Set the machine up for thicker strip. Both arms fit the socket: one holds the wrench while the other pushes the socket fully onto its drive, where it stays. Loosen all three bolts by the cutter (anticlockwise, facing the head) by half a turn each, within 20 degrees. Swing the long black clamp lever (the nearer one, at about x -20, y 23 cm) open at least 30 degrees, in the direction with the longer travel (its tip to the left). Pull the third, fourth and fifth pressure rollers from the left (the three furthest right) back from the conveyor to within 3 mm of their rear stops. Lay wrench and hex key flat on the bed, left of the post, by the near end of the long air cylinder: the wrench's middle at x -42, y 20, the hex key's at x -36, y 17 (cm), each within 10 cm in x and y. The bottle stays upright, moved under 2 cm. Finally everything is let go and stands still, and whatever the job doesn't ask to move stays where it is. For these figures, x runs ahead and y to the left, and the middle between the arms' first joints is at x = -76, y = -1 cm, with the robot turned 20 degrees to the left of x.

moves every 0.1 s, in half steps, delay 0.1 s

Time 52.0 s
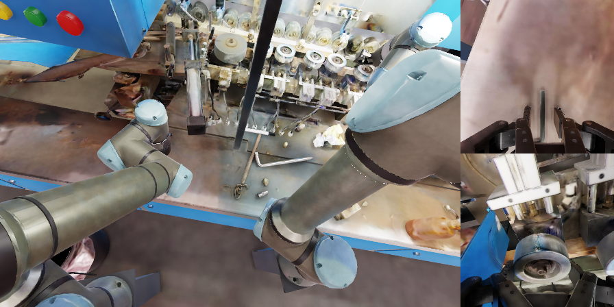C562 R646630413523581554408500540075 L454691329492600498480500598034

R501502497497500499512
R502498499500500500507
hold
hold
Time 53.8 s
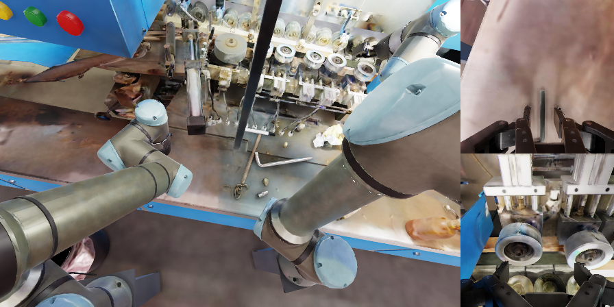C562 R635621413507581558401500511087 L454691329492600498480500598034

R422500524500432500500
R425508525500436500500
R425512525501438502500
R451524522501462502500
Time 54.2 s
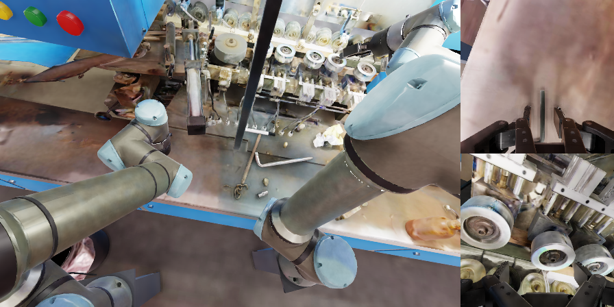C562 R621621417483581556404500470087 L454691329492600498480500598034

R473530517500482500500
R492538514
R491538512
R494534510
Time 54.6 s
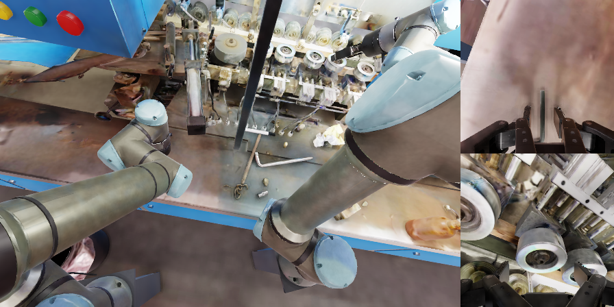C562 R617625420476581554409501459087 L454691329492600498480500598034

R493528508
R496518505
R496510502
R497506499
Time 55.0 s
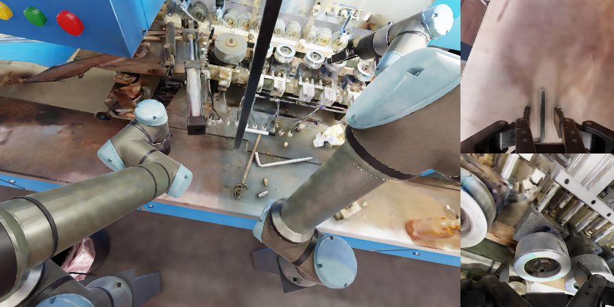C562 R616629422476581554409501459087 L454691329492600498480500598034

R497506499
R497506499
hold
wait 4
R500500500500500500473
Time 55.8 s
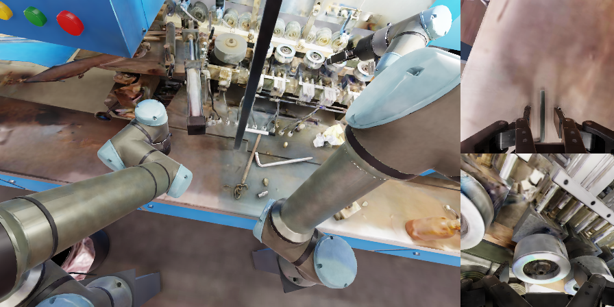C562 R616630422476581554409500459087 L454691329492600498480500598034

R500500500500500500473
R500500500500500500473
R498500501499500503485
R498500501499500503485
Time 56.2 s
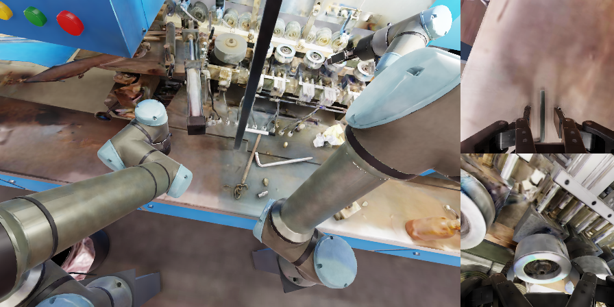C562 R616630422476581554409501459075 L454691329492600498480500598034

R498500501499500503485
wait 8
R497500495
R497500490
R496500484
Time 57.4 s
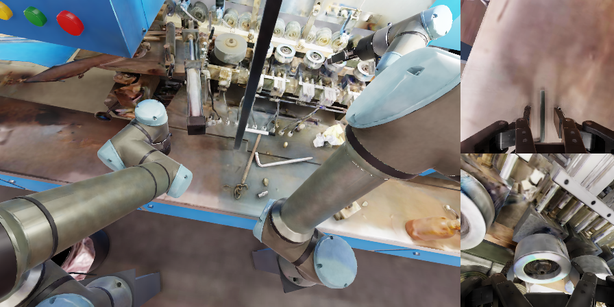C562 R616630422476581554409500459075 L454691329492600498480500598034

R497500481
R498500483
R499500485
R498500488
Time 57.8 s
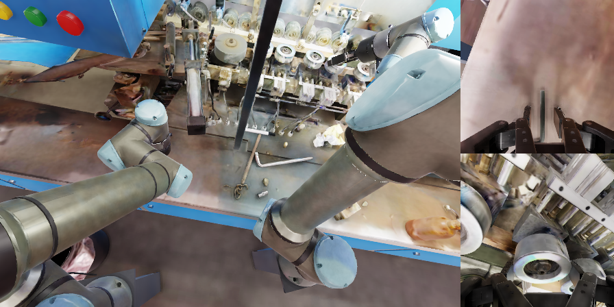C562 R615630419476581554409500459075 L454691329492600498480500598034

R499500489
R498500492
R498500492
R499500494
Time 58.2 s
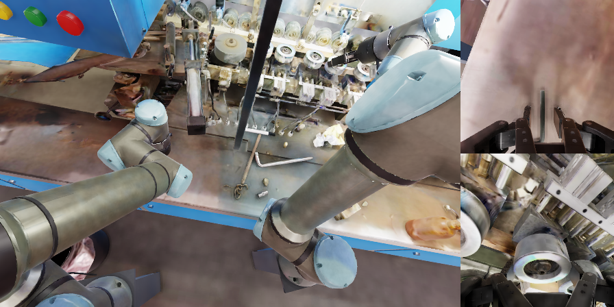C562 R615630418476581554409500459075 L454691329492600498480500598034

R500500496
hold
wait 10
R498500496500500500514
R498500496500500500512
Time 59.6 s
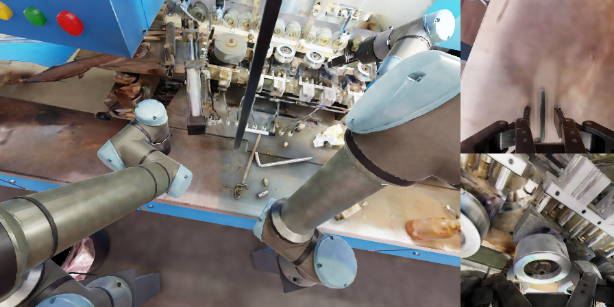C562 R615630418476581554409500459075 L454691329492600498480500598034

R499500498500500500512
R502498499500500500507
hold
hold
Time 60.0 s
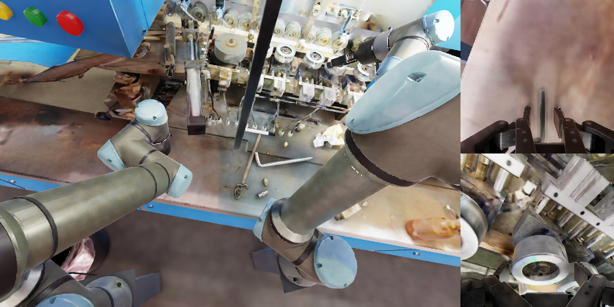C562 R615630417475581553409499459087 L454691329492600498480500598034

R503496501
hold
hold
hold
hold
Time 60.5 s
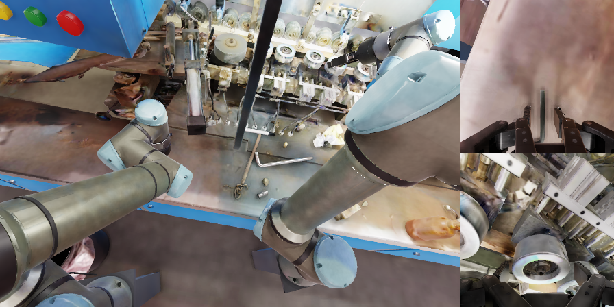C562 R615630417475581554409499459087 L454691329492600498480500598034

R502484495
R504466491
R500452488
R496450489
R456468503
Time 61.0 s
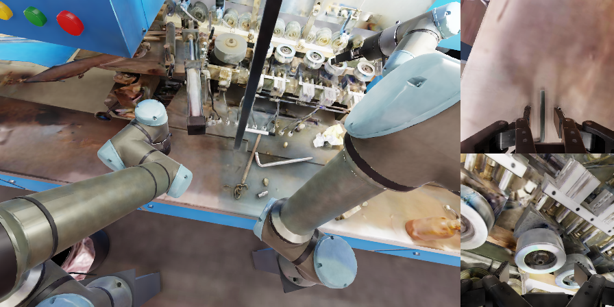C562 R615624416475581554409499459087 L454691329492600498480500598034

R422484520
R396502534
R397504533
R428522528
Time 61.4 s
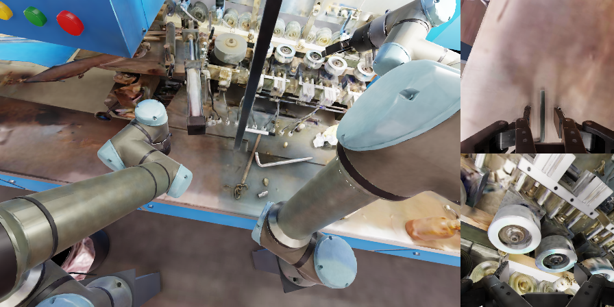C562 R602620419476581554409500459087 L454691329492600498480500598034

R459534520
R487544514
R489542513
R494538510
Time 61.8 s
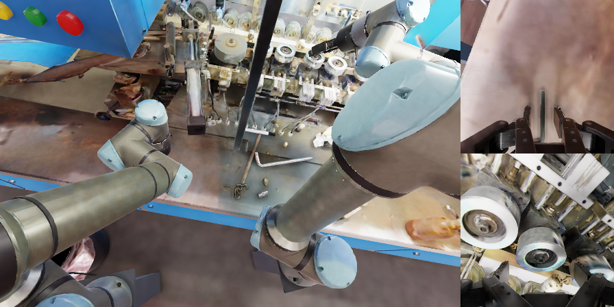C562 R595625423476581554409500459087 L454691329492600498480500598034

R495532507
R497520504
R496512502
R498506501
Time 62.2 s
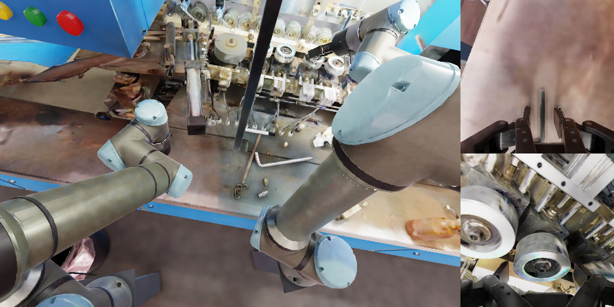C562 R594629424476581554409500459087 L454691329492600498480500598034

R498504501
R498504501
hold
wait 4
R500500500499500498473
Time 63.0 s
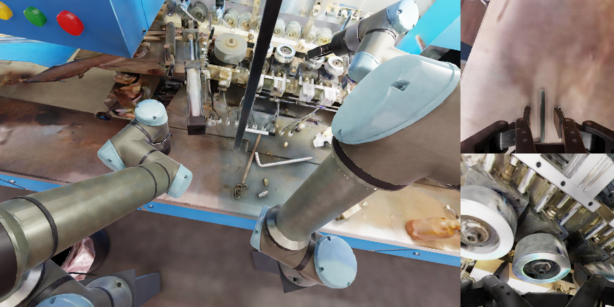C562 R594630424475581554409499459087 L454691329492600498480500598034

R500500500499500498473
R500500500500500500473
R499500498501500502485
R499500498501500502485
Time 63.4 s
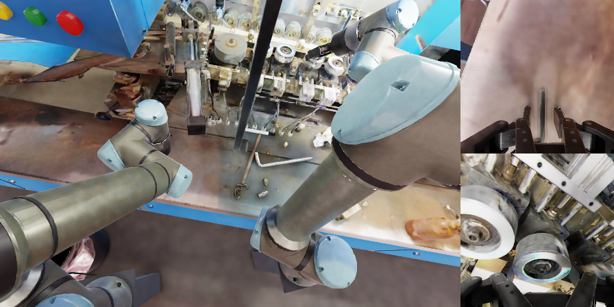C562 R594630424476581554409500459075 L454691329492600498480500598034

R499502498500500500485
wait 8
R499502494
R498502488
R496502484
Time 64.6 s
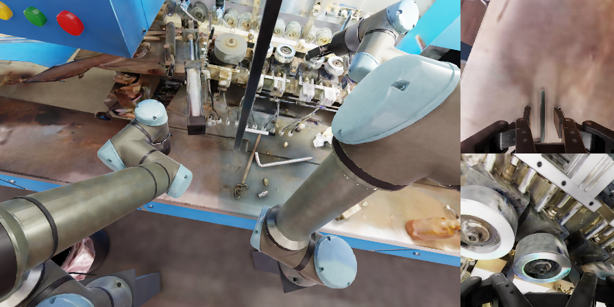C562 R594630424476581554409500459075 L454691329492600498480500598034

R498502483
R498500488
R499500489
R498502492
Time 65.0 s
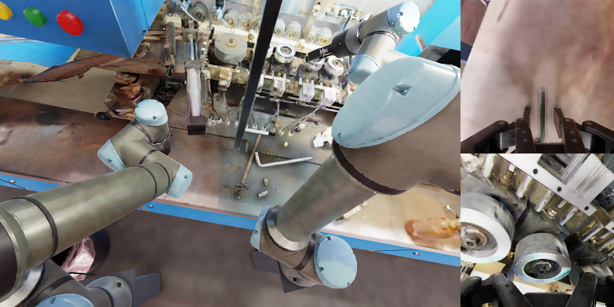C562 R594630422476581554409500459075 L454691329492600498480500598034

R498502492
R499500494
R499500494
R500502496
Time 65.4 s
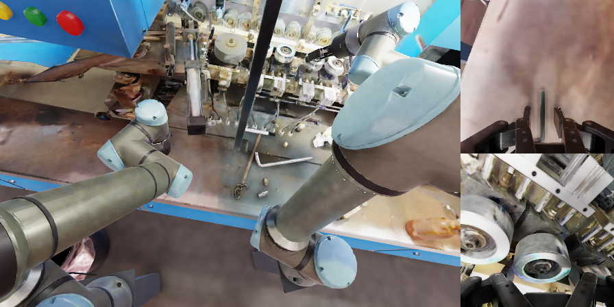C562 R594630422476581554409500459075 L454691329492600498480500598034

R498502496
R498500496
hold
hold
R498502496
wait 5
R498500496499500498514
R498500496499500498512
R498500496499500498512
R501500497500500500507
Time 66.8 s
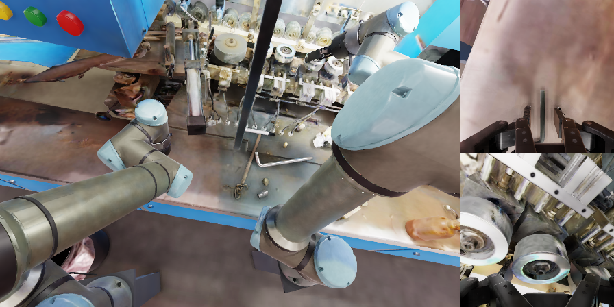C562 R594630421476581554409500459083 L454691329492600498480500598034

hold
hold
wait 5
R503484496
R504468491
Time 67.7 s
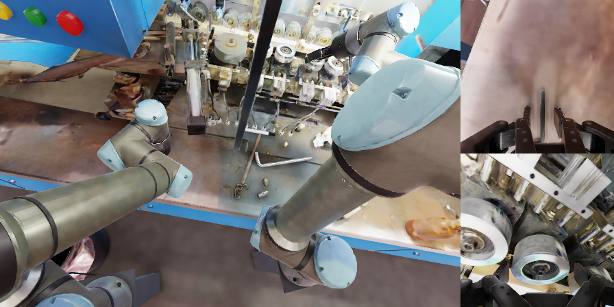C562 R594630421476581554409500459087 L454691329492600498480500598034

R507454487
R508452486
R534454466
R559456445
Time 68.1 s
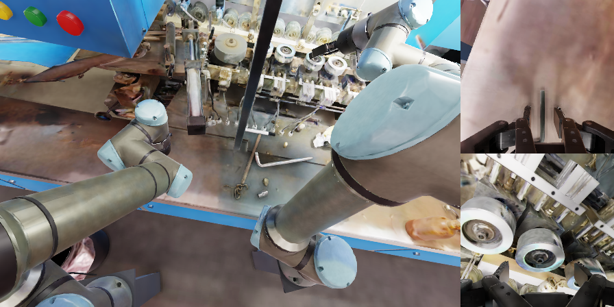C562 R595622418476581553409500459087 L454691329492600498480500598034

R583462427
R585466426
R589468424
R586468424
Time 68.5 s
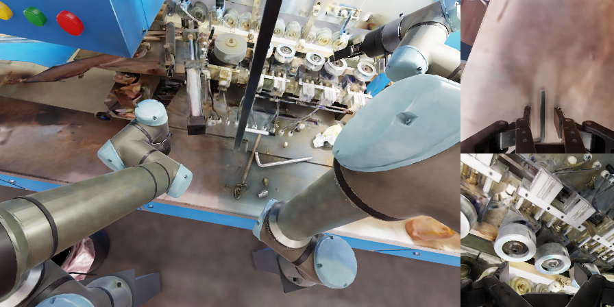C562 R609615406476581554409500459087 L454691329492600498480500598034

R588468423
R586468424
R556480452
R524488482
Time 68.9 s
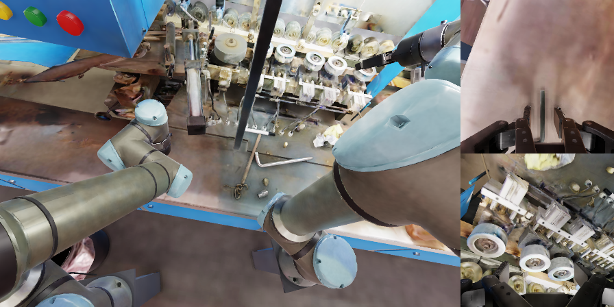C562 R625610392476581554409500459087 L454691329492600498480500598034

hold
hold
hold
hold
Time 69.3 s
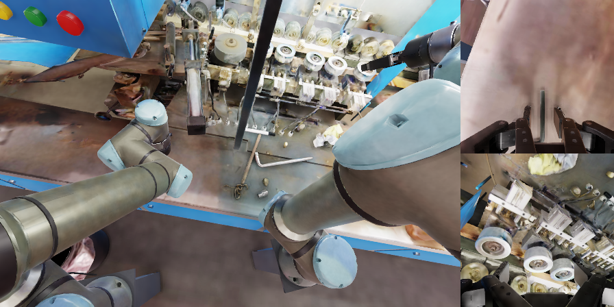C562 R626609391476581554409500459087 L454691329492600498480500598034

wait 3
R472478470498516501500 L500476500
R445454437496534500500 L500452500
R423436412494546501500 L503428485
R425436413494546501500 L505424468
R425438413494546501500 L513430427
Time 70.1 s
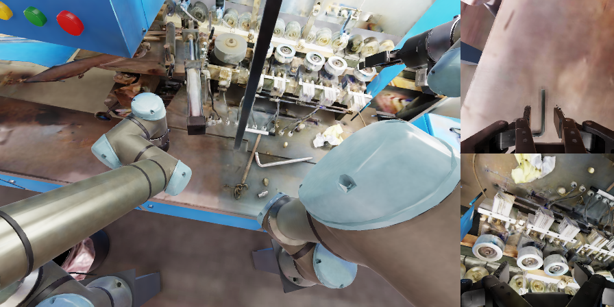C562 R617601381486582555402499478087 L454683328492600498480500598034

R424438411494548501500 L517442397
R424438411494548501500 L543454386
R425438413494546501500 L563458398501500497500
R425438413494546501500 L602472433502500495500
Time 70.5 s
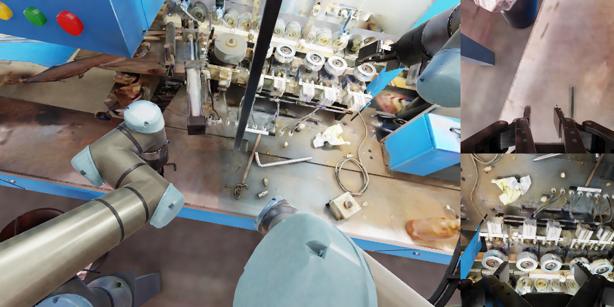C562 R603589365502584554400498508087 L459672311492600498480500598034

R425436413494546501500 L624482460502500492500
R424436411496548500500 L644492483501500490500
R424436411494546501500 L645492487501498490500
R424436411494546501500 L646494496501498490500
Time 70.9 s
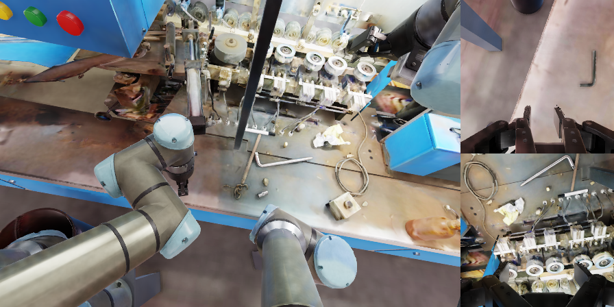C562 R590578349517586548407498537087 L481669303497600499480500598034

R425434413494546501500 L645492498501500490500
R424436411495548498500 L640492515501500493500
R424436411495548498500 L640492526502500495500
R453460443496530500500 L631492547
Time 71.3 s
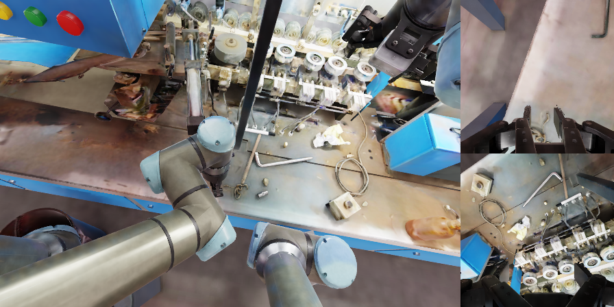C562 R576566333529588538422499562087 L507667304502600500480500598034

R480482477498512501500 L624492556
L619490567
L619492567
L617492568
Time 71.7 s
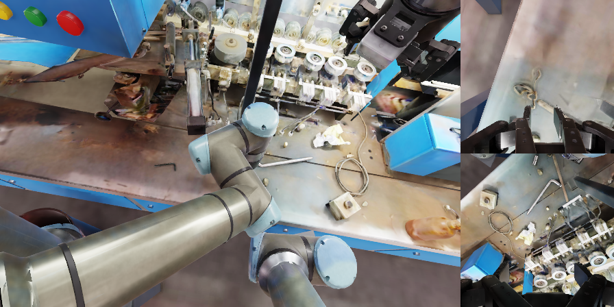C562 R571563328532588534428500569087 L530665315503600501480500598034

L617492568
L617490568
L619492567
L619492567
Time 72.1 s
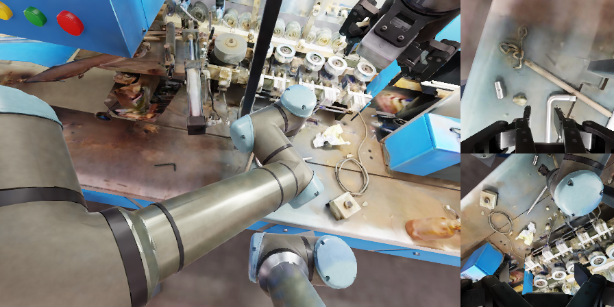C562 R571562328532588534428500569087 L551663327503600501480500598034

L619492567
L617492568
L617492568
L574496544
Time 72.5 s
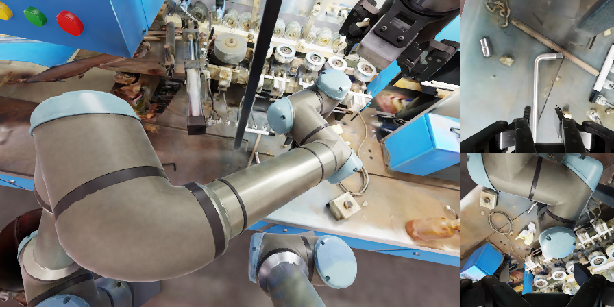C562 R571563328532588534428500569087 L573661340503600501480500598034

L530500518
L496504497
hold
hold
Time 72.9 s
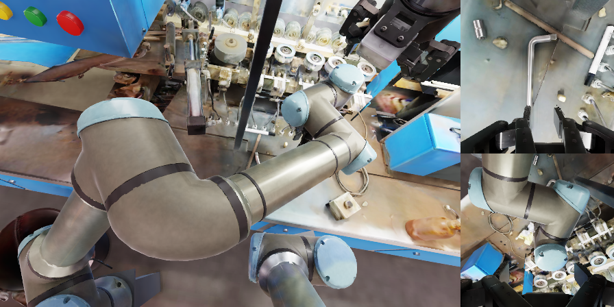C562 R571563328532588534428500569087 L579662344503600501480500598034

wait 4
L505526493
L508552486
L510574481
L507578480499498503500
L507578480
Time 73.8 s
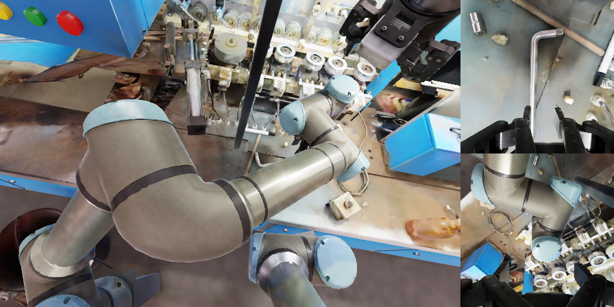C562 R571563328532588534428500569087 L581669341503600501480500598034

L507576480
L505552488
L502526495
L500506500
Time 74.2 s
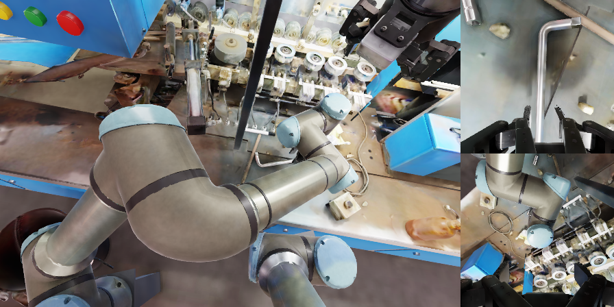C562 R571563328532588534428500569087 L582680338503600501479500598034

L500504500
L500504500
hold
hold
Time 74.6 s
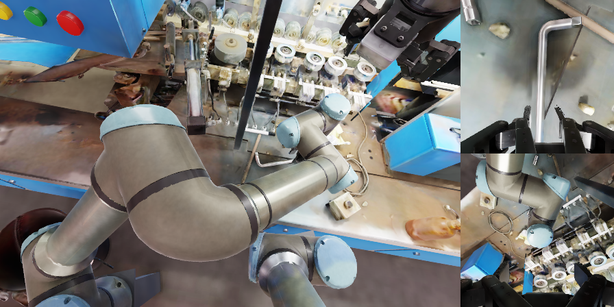C562 R571563328532588534428500569087 L582681338502600501479500598034

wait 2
L502516499
L502534499
L502546499
L502548499498502501500
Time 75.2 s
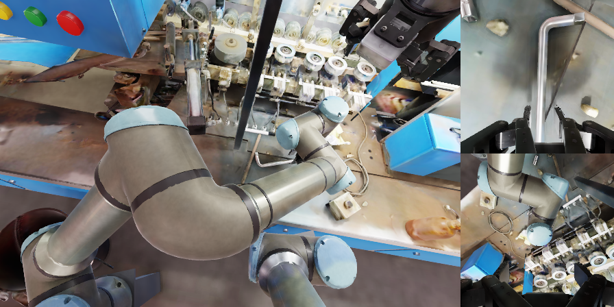C562 R571563328532588534428500569087 L582684338502600501479500598034

L502536499
L502526499
L500512500
L500500500
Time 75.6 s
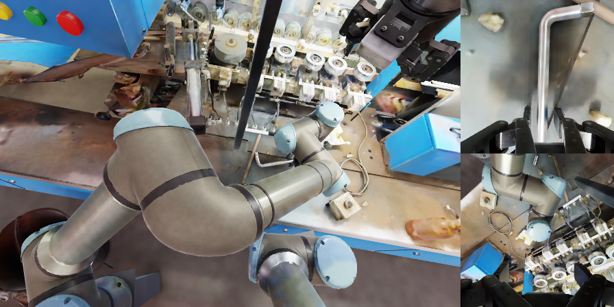C562 R571563328532588534428500569087 L582689338502600500480500598034

L500500500
L494490497
L496490497
L497492499
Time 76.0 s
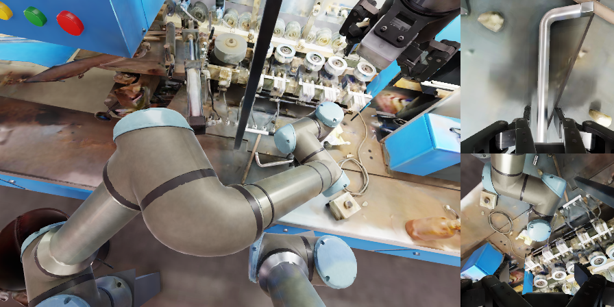C562 R571563328532588534428500569087 L582689338502600500480500598034

L500496500
L500496500
L500496500500500500466
L500496500500500500466
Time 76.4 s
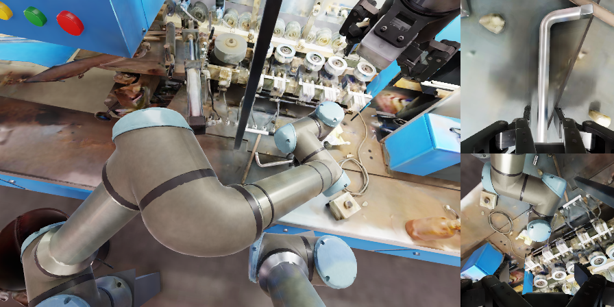C562 R571563328532588534428500569087 L582689338502600500480500598033

L500496500500500500467
L501496502500500500482
L501496502500500500485
L502498499500500500485
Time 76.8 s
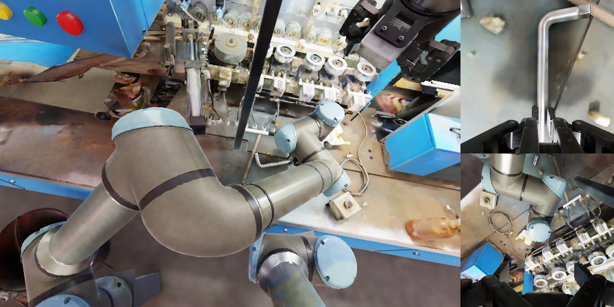C562 R571563328532588534428500569087 L582688338502600500480500598015

L500500500500500500485
hold
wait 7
R500500500500500500460 L500480496
R500500500500500500460 L499458494
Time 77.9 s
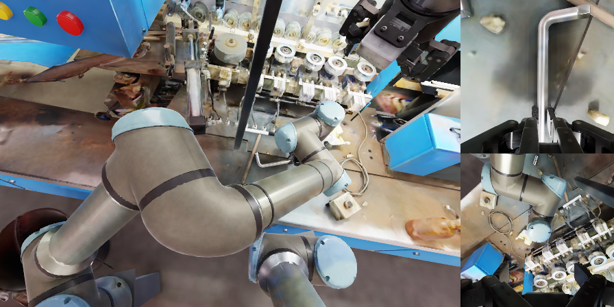C562 R571563328532588534428500569087 L582688338501600500480500598015

R500500500500500500460 L497438490
R500500500500500500469 L498436488
R500500500500500500484 L473438467502510499490
R500500500500500500495 L452442449504518500490
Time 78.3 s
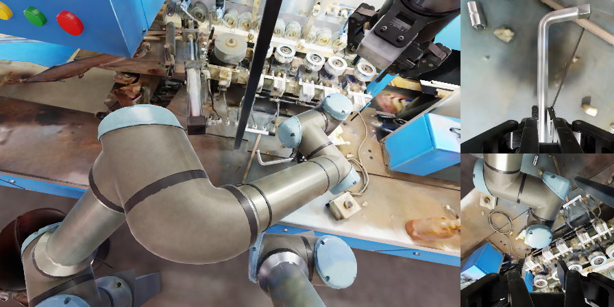C562 R571563328532588534428500569044 L581678336502600500480500598015

L422454428509526500490
L417462422509528500490
L405468422509532500490
L404468425508536498490
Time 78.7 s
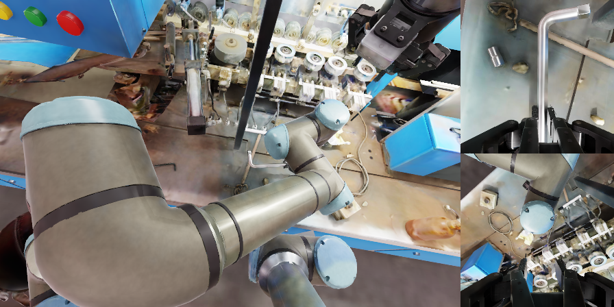C562 R571563328532588534428500569041 L568669324502600504496496600015

L396472434511540499490
L393472438512542500490
R488542486498504501500 L386474450513546502490
R474584473499508503500 L386476453512548500490
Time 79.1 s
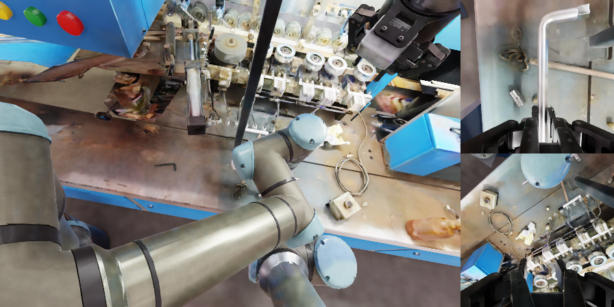C562 R571563328532588534428500569041 L549664312504599510521490597015

R464616463497510504500 L382478459513550500490
R465616465497512504500 L382478459514548501490
R466616464497512504500 L382478459514550501490
R466616464497512504500 L381480458513552502490
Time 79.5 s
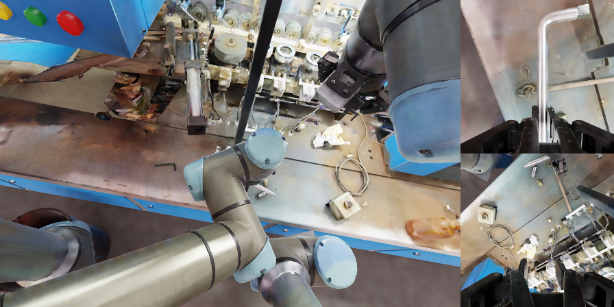C562 R565583322533590530433500574041 L528659304508598516549482585015

R466614462497510504500 L391484455516558505490
R464614463497510504500 L399488453520562507490
R464616463497510504500 L419494451521564509490
R465616465497512504500 L429498452522564511490
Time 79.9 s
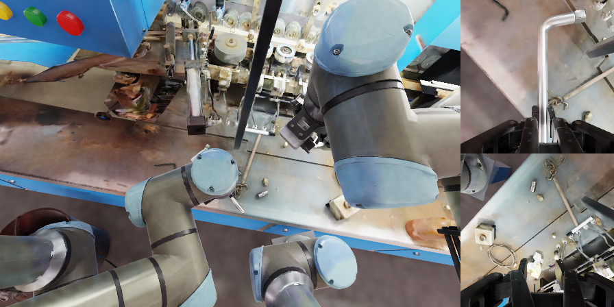C562 R559604315532591526438499578041 L508656296512597523577477560015

R465616465497512504500 L443502454522564511490
R465614465497512504500 L446504454523566513490
R464616463496510505500 L453506455523564513490
R466616462496510505500 L453508455524564514490
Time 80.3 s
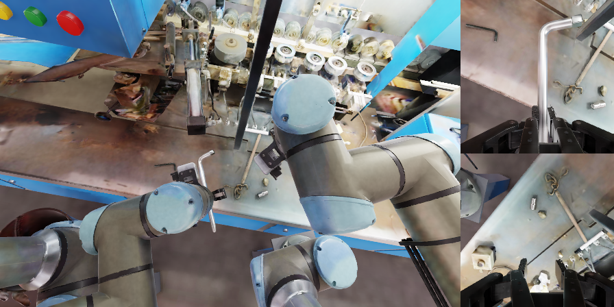C562 R553625309532592522444499583041 L497656288516594530595477520015

R464616463497510504500 L455508454523564513490
R464616463497512504500 L455508454523564513490
R468612467497510504500 L470506471514542508490
R473610471497508504500 L487504489506518503490
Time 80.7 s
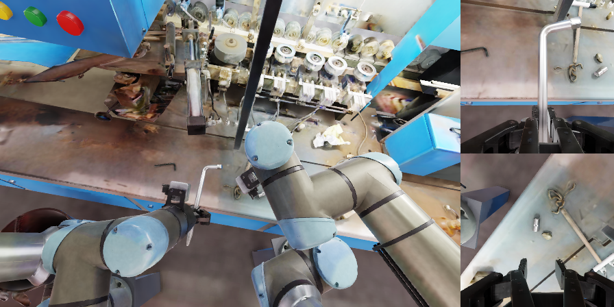C562 R546646302531593518449500586041 L489657279522591536597484479015

R483600482
R489594488498504501500
R495584496
R496580497
